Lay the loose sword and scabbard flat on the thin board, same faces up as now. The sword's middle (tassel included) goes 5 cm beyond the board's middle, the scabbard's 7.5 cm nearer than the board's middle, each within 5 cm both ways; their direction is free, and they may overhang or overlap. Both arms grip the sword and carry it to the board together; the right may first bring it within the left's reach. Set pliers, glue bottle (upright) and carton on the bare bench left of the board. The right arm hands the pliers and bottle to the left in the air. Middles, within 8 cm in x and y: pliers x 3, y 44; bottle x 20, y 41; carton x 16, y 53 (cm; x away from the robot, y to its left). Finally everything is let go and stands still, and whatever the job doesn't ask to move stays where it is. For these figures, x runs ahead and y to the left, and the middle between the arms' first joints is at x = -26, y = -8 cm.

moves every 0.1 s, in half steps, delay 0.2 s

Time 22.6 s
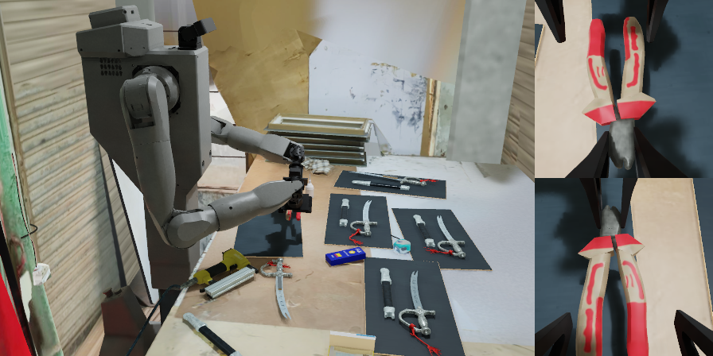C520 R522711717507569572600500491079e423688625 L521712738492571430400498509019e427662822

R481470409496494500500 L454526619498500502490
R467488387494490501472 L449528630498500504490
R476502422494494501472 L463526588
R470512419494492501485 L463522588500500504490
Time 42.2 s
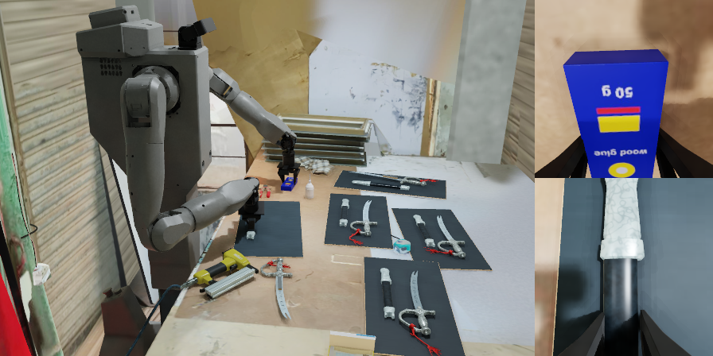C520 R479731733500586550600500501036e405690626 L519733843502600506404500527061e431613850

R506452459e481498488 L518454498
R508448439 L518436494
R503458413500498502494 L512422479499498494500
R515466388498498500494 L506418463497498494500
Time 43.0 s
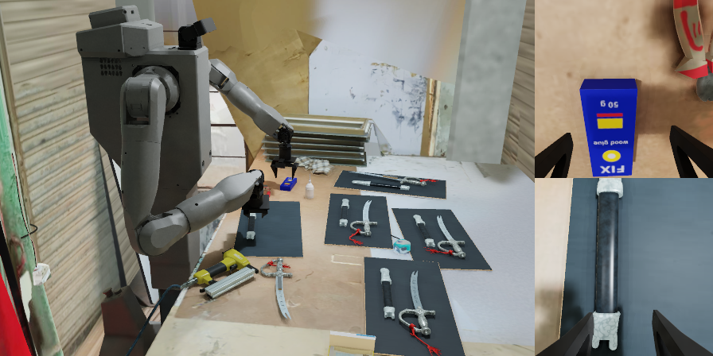C520 R485714705500586551600499501045e402687610 L514720832499600503403499525077e429603853

R516498358 L500474355486494497485
R525500351496498500500 L505474353486496497500
R520504355 L509474352486494497500
R518510358498496502500 L513476350486494497500
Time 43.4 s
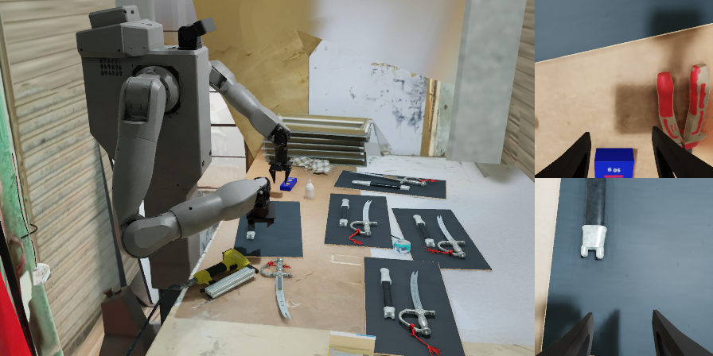C520 R490712679499586551600498504045e398681595 L508718805496600495402497521049e429606852

R518514358e495442414 L515478348486494497500e519584472
R520512355496498502500e500438416 L515482348485494495500e519594464
R525508347 L511488346485494495500
R530508342494498501500 L493498348486496501500
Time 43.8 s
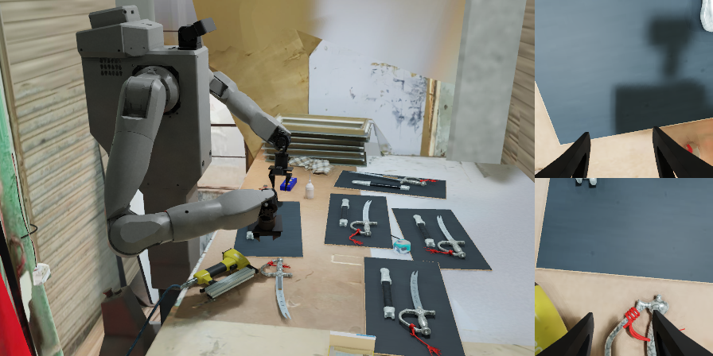C520 R494712652497585552600499507045e396672581 L509714777496599486401499516049e433619848

R526514353 L505490345484494498500
R522520359 L517482348483494496500
R524522359498498502500e515450450 L521478349485494493500
R526522357e521448452 L519482349485492495500
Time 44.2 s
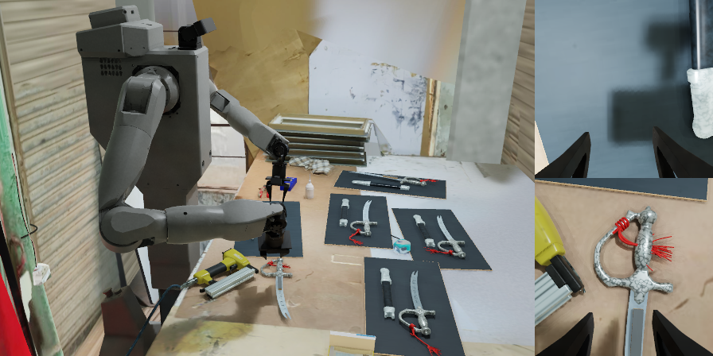C520 R500713622497587550600498509045e397662568 L504716748493597477401496512049e437638838

R526522361 L513484346486494497500e529594411
R533520368498502500500 L513486344485494495500e526594401
R523524409 L512490338483492496500e525592391
R516526440500500500500e523486490 L511492328484490498500e524592379
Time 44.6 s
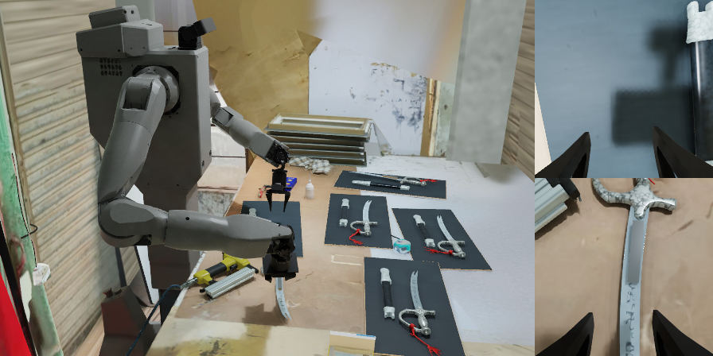C520 R504718596495586550599500512045e400655562 L504716721495595469400498510049e443654824

R506520479e515488490 L510496322484490498500e521590367
R503516492 L512500314481490496500e516588356
R505504493 L511502304481490496500e511586344
R504502496 L508504296480490498500e503582331
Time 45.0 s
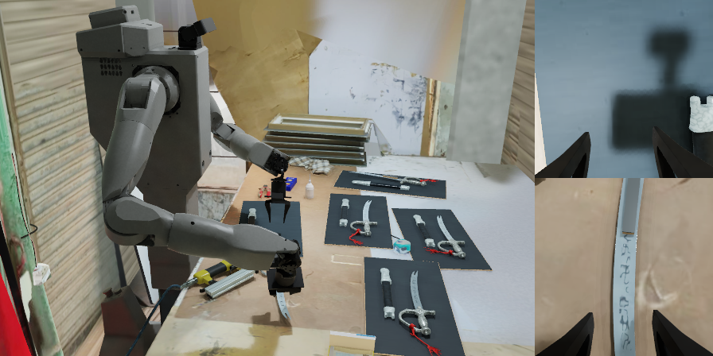C520 R506723587493586550599500513045e403653560 L503717696496592462400498506049e445668807

R504500498 L507508292480488498500e494576324
R504500498e503486490 L507512288480488498500e488570314
R504500496e505484487 L505518307484490498500e481560325
R500498496 L503524325486492499500e476550336
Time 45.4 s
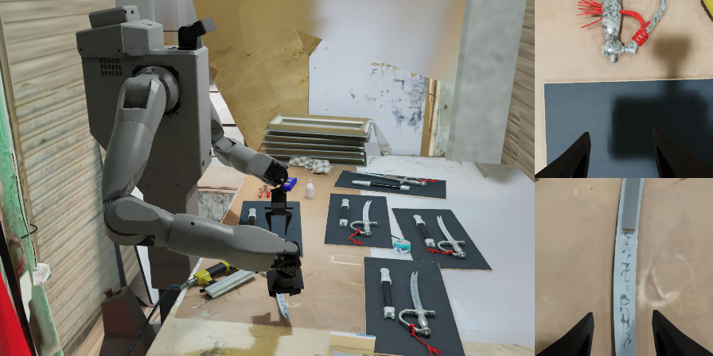C520 R506723587494586551599500512045e403653560 L504718672499589455400500502049e446678787

R501496494 L504522363488492499500e475536368
L506518401492494499500e478526400
R498504502 L509506445496496498500e486512443
L515494484
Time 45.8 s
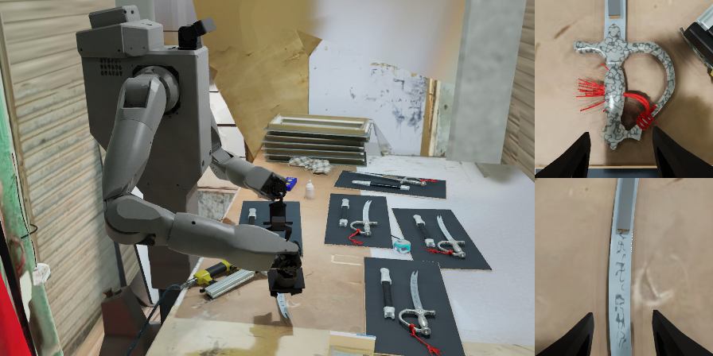C520 R507723586495586551599499512045e404652559 L503723649500586449400499499049e443685768

L523494512
L528494515
L525492514
L517494508
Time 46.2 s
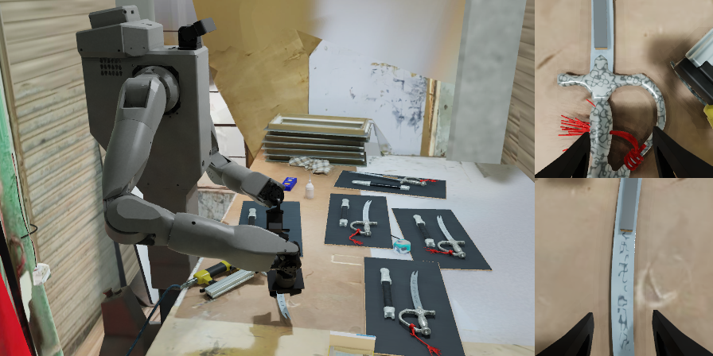C520 R506723587494586550599500512045e404652559 L501724643499585448400498499049e440687760

L508496503
hold
hold
hold
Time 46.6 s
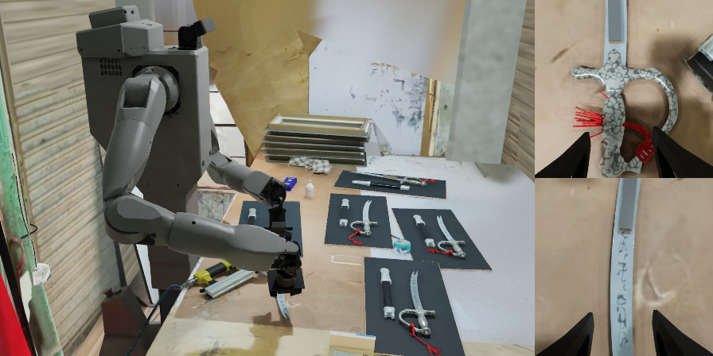C520 R507723587494586550599499512045e404652559 L503724645501586448400499498049e441687761

R499504506 L504502498
R497508510500504500500 L507508493500502500500
R494520523 L511520485
R491530529500504500500 L512532479e488506465
R489540531 L503532474e478510458
R489544533 L497528470
R494530523 L486528477
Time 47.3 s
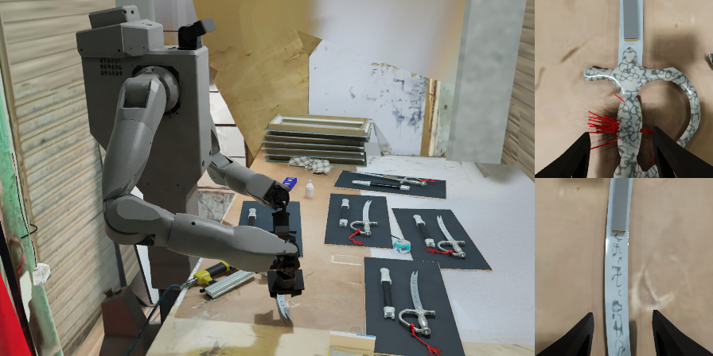C520 R507726589497586550600499509045e403653560 L508727643503586449400502498049e441687758

R497516510 L489522487
R498508504500500500460 L495508494498502500460
R500502498498500500460 L498502496498502500460e487504489
R500502498498500500469 L498502498500500500465e489504489
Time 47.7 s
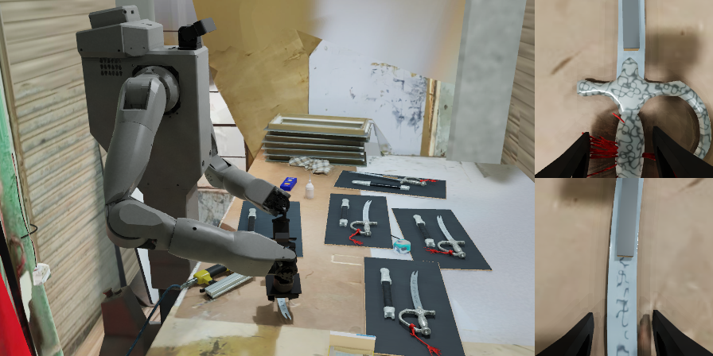C520 R506732594496586551600500509038e403656563 L507732640501586449400501498042e439688753

R496502500498498500484 L498502496500498500480
R496500500500498502484 L500502498500500500481
R496500500500500502485 L500504500500500500481
R496500500
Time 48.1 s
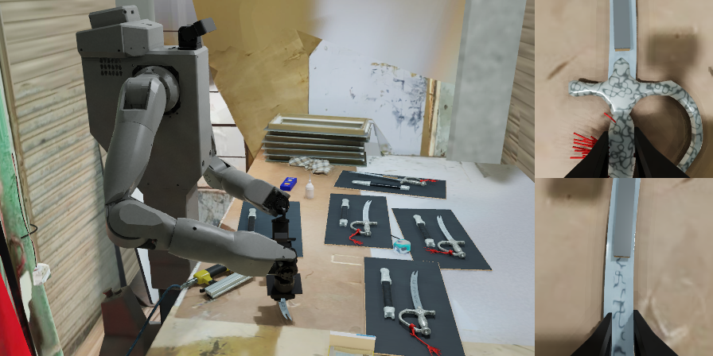C520 R507732594497586551600499508016e403656563 L506731639501585448400500500020e438688752

R494502501
R496502500
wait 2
R498492500 L502494502
R498484500 L500486502
R497470506 L501468506
R499456512 L503454512e496502502
R504444536 L508442535e494500519
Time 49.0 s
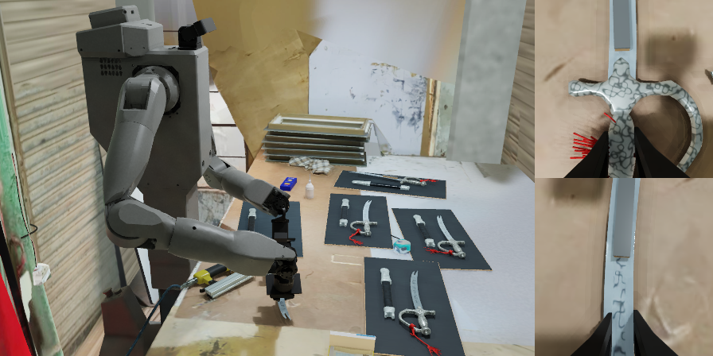C520 R506731594496586550600500508016e403655562 L505731639499585448400499500020e438688752

R505442554 L509438553
R503452586500502498490 L507452586500502500490
R503464608 L509464612500504500490
R503480626502504498490 L513480631502504498490e475492591
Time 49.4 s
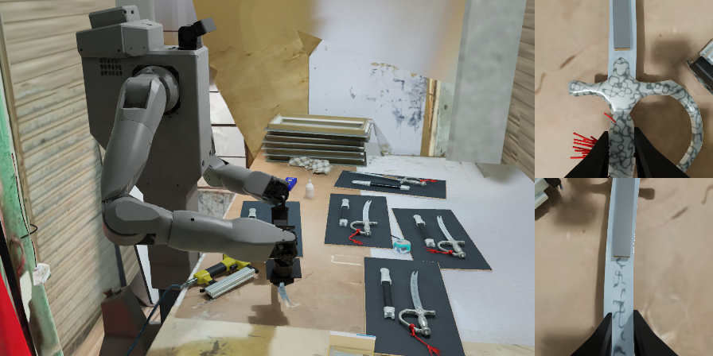C520 R506720600496587549600500507016e402654561 L505721646499585447400499500020e437688757

R505490634 L516488639502504498490e465490590
R503496634502502498490 L512496638
R502496637 L508500638502504500490
R506492638504504496490 L512496641
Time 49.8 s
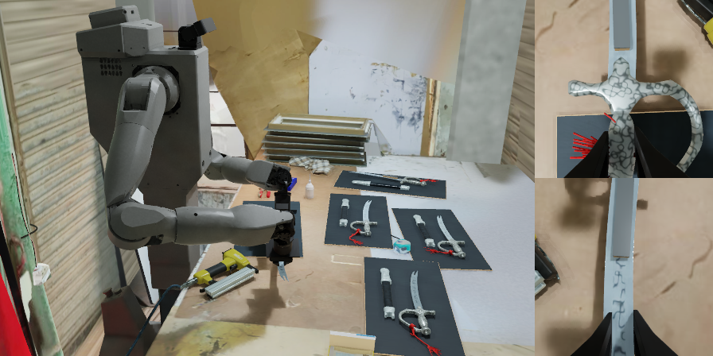C520 R506717624498587549600501503016e404659566 L507718669497585447400499504020e433686774

R508492638 L516492641502504498490
R506492638502502496490 L514494641
R506492638502502498490 L512496640502504498490e468464586
R504490640504502498490 L510496640
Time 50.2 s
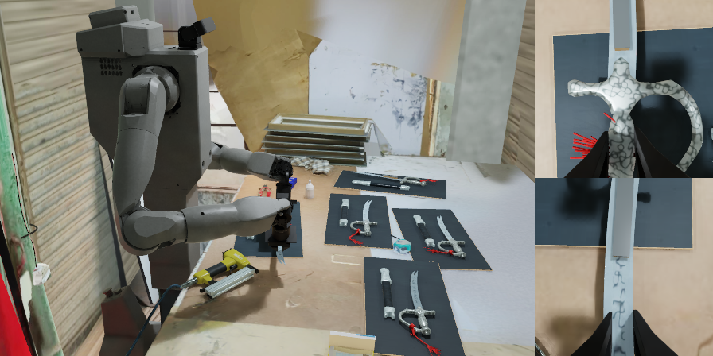C520 R506717650499587549600501500016e408669577 L508718695495585447400498507020e428681792

R504490640504502498490 L510496638502504498490
R505494634504502498490 L511500634
R505498632504504498490 L511504630502504500490
R504508622 L510514620
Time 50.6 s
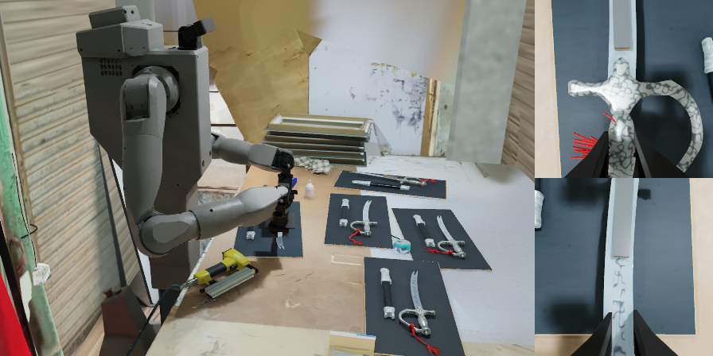C520 R506717676501587549600500497016e414677591 L510718721494585447400499510020e422674807

R502516616504502500490 L507522614504504500490
R502522596 L507530594
R502528582 L508534580
R500530558502500500490e492520561 L505536554
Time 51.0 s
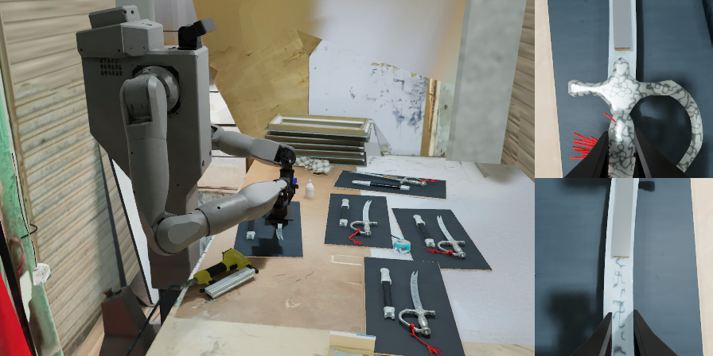C520 R506721698503587549600500494016e418684606 L512722743492585447401499513020e418667817

R498530542e485518552 L504536540
R496526524 L504528524
R497522512 L503522514
R499510508 L504514504
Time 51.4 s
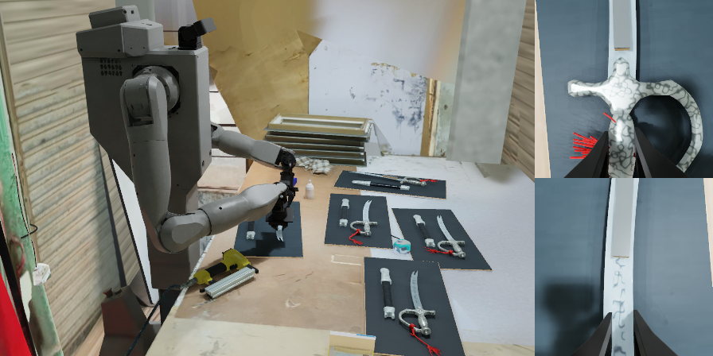C520 R507728707503587549600500494016e418687615 L512729752492585447401499513020e416665820

R500506504 L505512506
R500504504 L507510507
R498502502e491504509 L505510508
R498502502e491504509 L505510508
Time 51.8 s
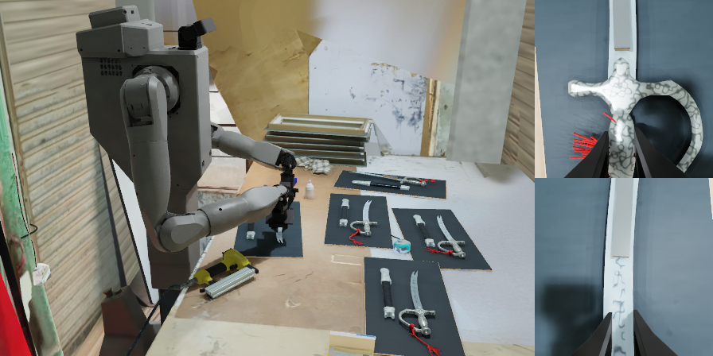C520 R507730708503587550600500494016e417687617 L512730753492585447401499513020e416665819

R492504505 L505510508
R498502504 L505508508
R498500504 L505508508
L505508508
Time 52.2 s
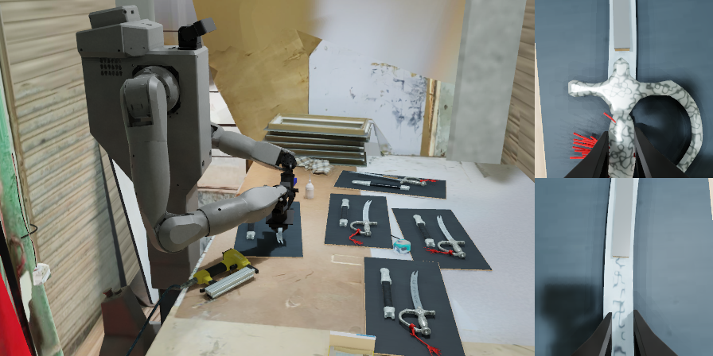C520 R507730708504587550600500493016e416688618 L512730753492585447401499513020e417666819

L505510508
L505510508
L505508508
L505508508
L505508508
L505508508
L503508506
L502504504
R498498500500500500525 L502500504502500498521
R500496498500500500525 L504496502502502498521
R499480490500500500520 L505476506502502498518
R510460479e493500495 L499454506
R513428465500504496500e498496482 L505422514
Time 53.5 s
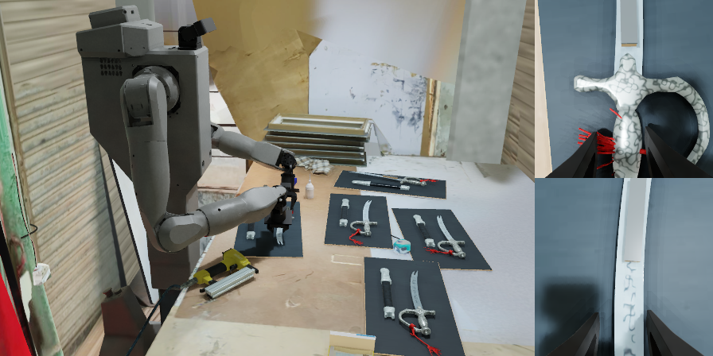C520 R504730709501586551600501496037e416688618 L514731754494585448401501512038e417665820

R517408448497506494500 L510398521
R512402442497504494500 L512384521
R516402438497504494500 L512384519
R521420448497506494500 L509408511
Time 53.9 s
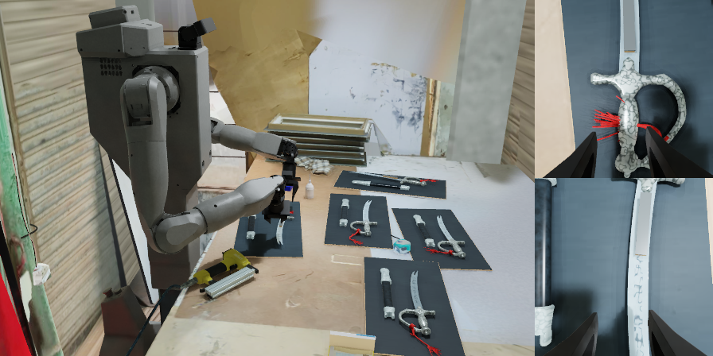C520 R502717705499586551600503497038e416687614 L515716757494585448401500512039e418661824

R518440462497506494500e508492479 L507430507
R516470478497504494500e502498496 L500462500e512472523
R511490493 L494484497e508480517
R508498497 L492494497
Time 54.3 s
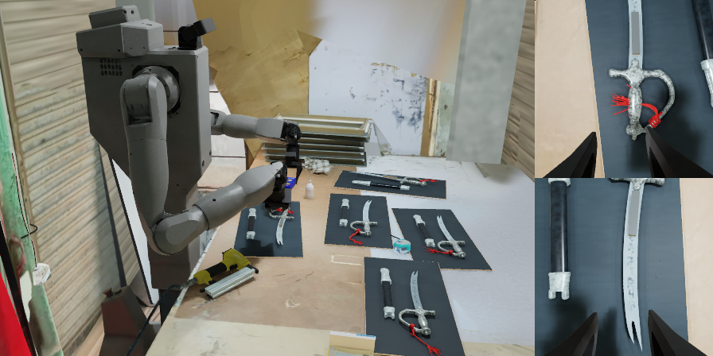C520 R504703695501586550600501496038e418684606 L519699761495586448401501512039e421655829

R510496495 L494496499
R514496495 L494496497
R514496495 L493496495
R510496497 L496496496
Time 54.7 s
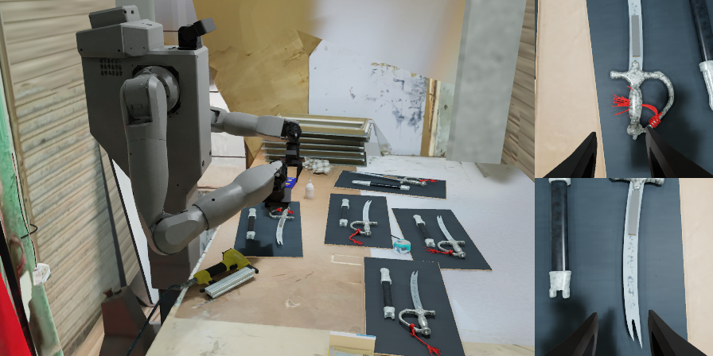C520 R503702695501586550600501496038e418684607 L519698761495586449401501513039e422653831

R508498497 L498498498
R506498497
R504498498
hold
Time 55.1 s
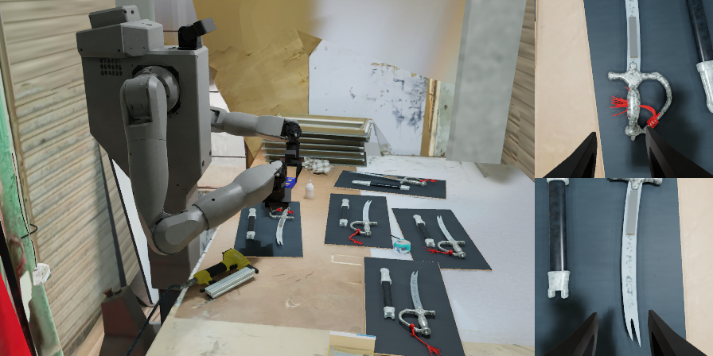C520 R504702695502587550600500496038e418684607 L519698760494586449401501513039e422653831

hold
hold
hold
hold
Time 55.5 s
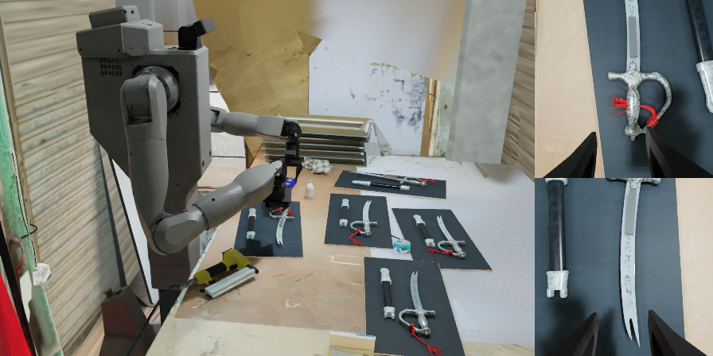C520 R504702695502587550600500495038e418684607 L518698760494586449401501513039e422653831

hold
hold
hold
hold
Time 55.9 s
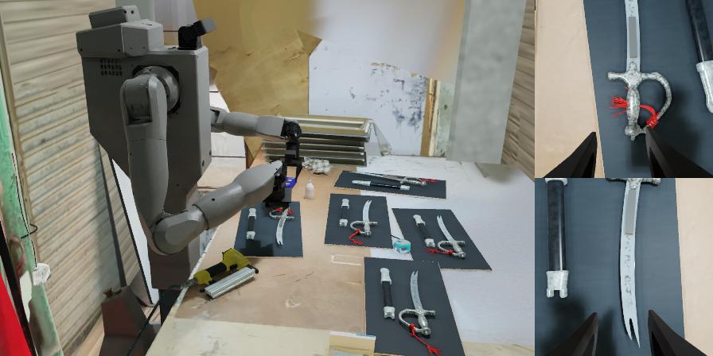C520 R504702695502587550600500495038e418684607 L518698760494586449401501513039e422653831

hold
hold
hold
hold
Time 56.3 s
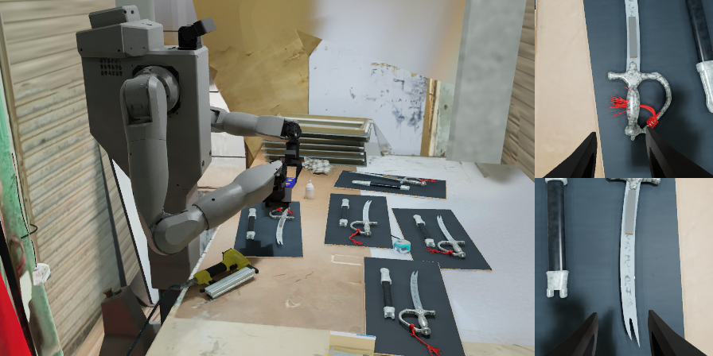C520 R504702695502587550600500495038e418684607 L518698760494586449401501513039e422653831

done
